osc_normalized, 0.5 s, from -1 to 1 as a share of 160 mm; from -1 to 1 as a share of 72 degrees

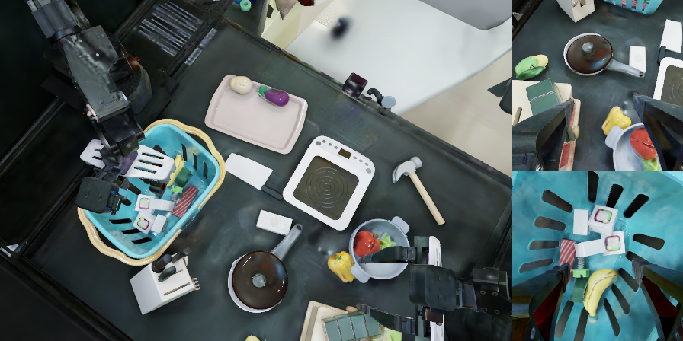R 160 -253 115, 33 14 -93, 31 -95 -4, 61. L 87 168 182, 35 -70 -63, -91 -42 -3, 61. Camera 160 6 757, -23 -15 -96, -55 84 0

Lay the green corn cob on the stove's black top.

[-0.001, -0.001, -0.002, 0.000, 0.000, 0.000, -1.00, 0.355, -0.093, 0.027, 0.190, 0.016, -0.137, -1.00]
